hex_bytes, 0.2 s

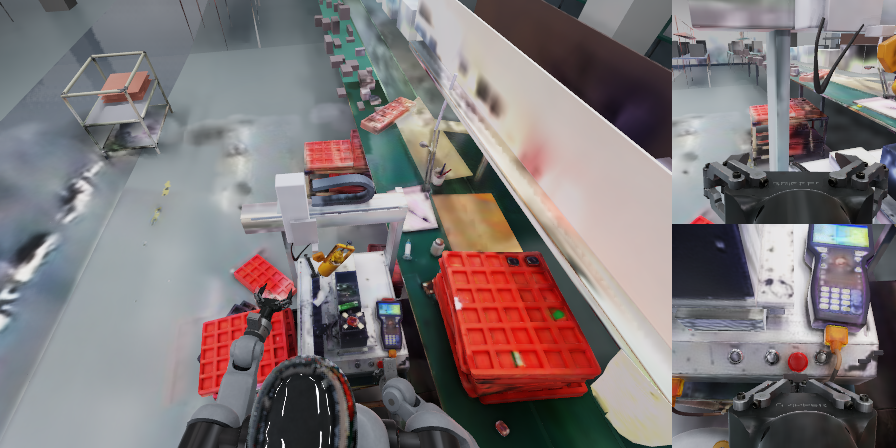R 145 1293 355, -4 87 50, 100 0 9, 0. L -244 1091 610, 19 26 95, 98 0 -20, 102. Camera 1282, -2 76 64, 100 2 0

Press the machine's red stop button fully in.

82B81B8337FA8037FDFFF800800800800800800000
